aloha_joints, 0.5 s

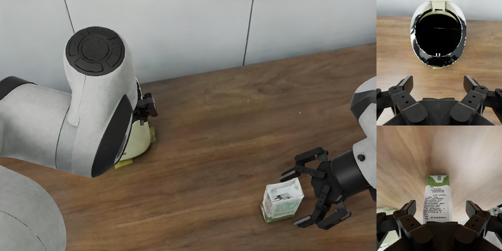R joints 13 0 -40 -152 48 114 -18, 341 -263 50, 1 76 -64, -100 1 0, 85. L joints 11 -10 -36 -135 2 141 -73, 494 36 190, 26 1 -97, 4 -100 0, 85. Camera 5 10 1006, 49 -11 -87, -21 -98 0
[0.198, -0.170, -0.631, -2.357, 0.028, 2.453, -1.280, 0.99, 0.223, 0.005, -0.697, -2.646, 0.843, 1.988, -0.309, 1.00]

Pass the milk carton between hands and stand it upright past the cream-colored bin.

[0.186, -0.183, -0.620, -2.370, 0.002, 2.461, -1.221, 1.00, 0.221, 0.007, -0.693, -2.639, 0.840, 1.982, -0.302, 0.53]
